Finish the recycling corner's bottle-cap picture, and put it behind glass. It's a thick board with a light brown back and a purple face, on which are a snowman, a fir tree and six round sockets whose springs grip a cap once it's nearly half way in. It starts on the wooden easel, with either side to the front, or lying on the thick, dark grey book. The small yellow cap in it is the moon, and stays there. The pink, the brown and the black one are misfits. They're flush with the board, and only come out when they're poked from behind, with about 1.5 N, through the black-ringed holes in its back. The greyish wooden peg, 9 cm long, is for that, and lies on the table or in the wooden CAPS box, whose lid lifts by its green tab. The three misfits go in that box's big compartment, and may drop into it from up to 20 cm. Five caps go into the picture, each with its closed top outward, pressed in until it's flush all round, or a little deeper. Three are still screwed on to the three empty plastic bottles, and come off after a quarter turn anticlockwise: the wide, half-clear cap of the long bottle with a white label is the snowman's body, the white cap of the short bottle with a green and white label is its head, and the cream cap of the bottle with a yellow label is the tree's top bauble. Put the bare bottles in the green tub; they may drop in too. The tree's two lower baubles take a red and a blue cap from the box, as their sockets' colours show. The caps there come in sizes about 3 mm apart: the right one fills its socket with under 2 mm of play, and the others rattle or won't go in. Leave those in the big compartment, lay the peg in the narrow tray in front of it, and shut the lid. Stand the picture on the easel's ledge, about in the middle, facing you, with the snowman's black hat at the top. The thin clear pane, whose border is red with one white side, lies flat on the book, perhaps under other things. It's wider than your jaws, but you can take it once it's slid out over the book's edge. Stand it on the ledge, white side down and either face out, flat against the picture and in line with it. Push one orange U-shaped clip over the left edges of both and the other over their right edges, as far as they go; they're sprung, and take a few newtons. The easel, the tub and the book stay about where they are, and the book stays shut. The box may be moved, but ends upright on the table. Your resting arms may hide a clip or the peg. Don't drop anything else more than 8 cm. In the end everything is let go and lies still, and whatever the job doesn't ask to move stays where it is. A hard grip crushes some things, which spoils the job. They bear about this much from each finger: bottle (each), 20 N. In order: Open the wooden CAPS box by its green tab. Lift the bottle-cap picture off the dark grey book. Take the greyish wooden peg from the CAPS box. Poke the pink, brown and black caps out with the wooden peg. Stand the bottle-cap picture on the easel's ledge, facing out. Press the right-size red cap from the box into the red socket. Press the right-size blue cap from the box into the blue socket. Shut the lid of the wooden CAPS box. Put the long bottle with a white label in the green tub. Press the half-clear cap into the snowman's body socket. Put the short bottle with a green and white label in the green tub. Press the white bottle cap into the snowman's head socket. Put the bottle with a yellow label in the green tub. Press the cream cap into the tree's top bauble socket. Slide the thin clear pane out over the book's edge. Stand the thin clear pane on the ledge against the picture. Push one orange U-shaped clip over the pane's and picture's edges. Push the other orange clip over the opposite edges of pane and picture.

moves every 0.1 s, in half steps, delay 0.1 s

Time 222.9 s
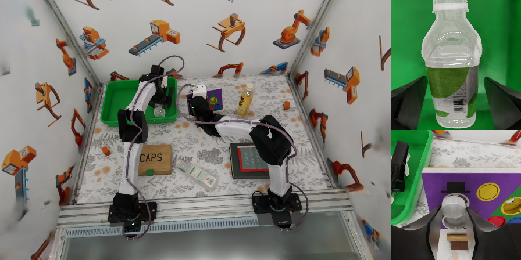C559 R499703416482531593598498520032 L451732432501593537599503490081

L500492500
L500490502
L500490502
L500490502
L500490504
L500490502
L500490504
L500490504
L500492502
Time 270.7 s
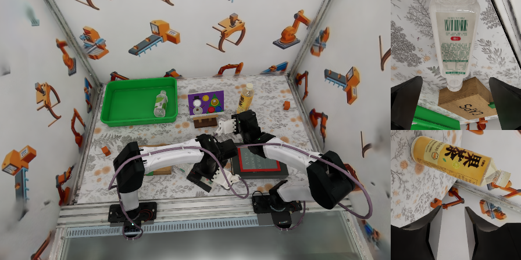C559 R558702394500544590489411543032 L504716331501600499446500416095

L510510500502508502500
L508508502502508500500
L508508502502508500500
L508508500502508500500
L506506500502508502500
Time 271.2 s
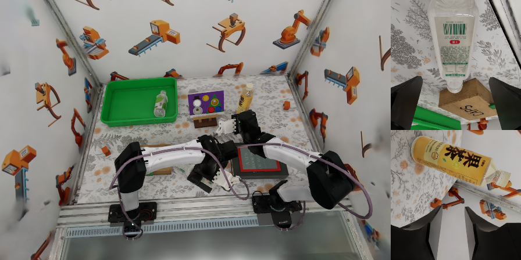C559 R558702394500544590489411543032 L505717331501600499445500417095

L504506500502506502500
L502506500
hold
hold
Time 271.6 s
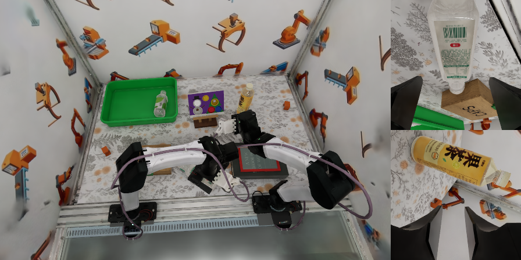C559 R558702394500544590489411543032 L505717331500600500442500418095

hold
hold
L500514502
L502526506500496498500
L502538508
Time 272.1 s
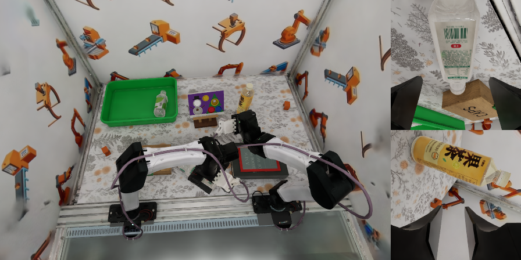C559 R558702394500544590489411543032 L505718331500600500442500418095

L502540508500494496500
L504540510500494496500
L508540510500496496500
L508540508500496496500
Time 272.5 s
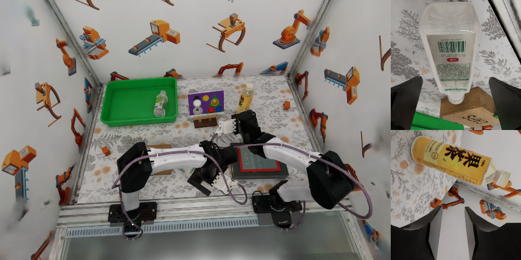C559 R558702394500544590489410543032 L505725330500600500442500418095

L506540508500496496500
L504528508500496496500
L506522510500496496500
L506520510500496496500
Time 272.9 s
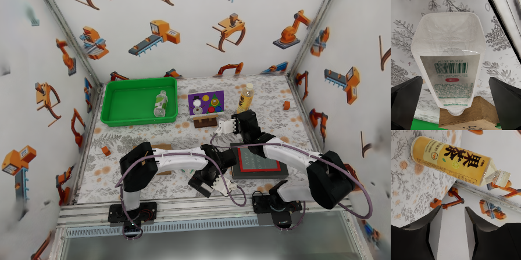C559 R558701394500543590489410543032 L505731330500600500442500418095

L504520508
L498520508
L498520506
L498518506
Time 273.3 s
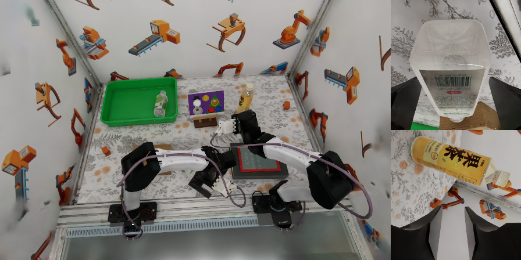C559 R558701394500543590489410543032 L505734330500600500442501418095

L498516506498496500500
L498510508
L500506508
L498502508
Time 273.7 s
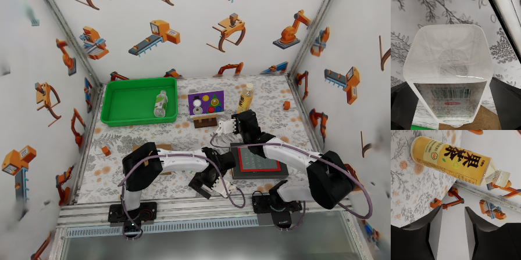C559 R558701394500543590489410543032 L505736330500600500442500418095

L498502508
L498502506
L498502506
L498500506
L498500504
hold
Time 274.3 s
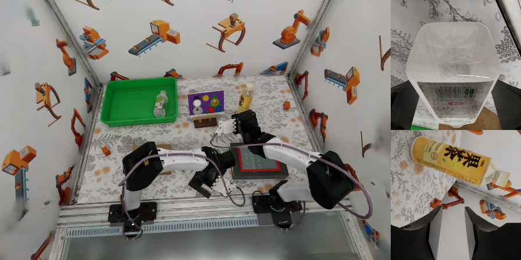C559 R558701394500543590489410543032 L505736331500600500443500418095

hold
hold
L500500498500500500495
L500500498500500500495
L500500498500500500495
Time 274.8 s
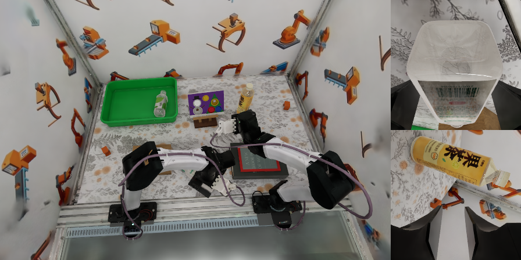C559 R558701394500543590489410543032 L505736331500600500444500417092

L500500500500500500495
L500500500500500500495
L500500500500500500495
L500500500500500500495
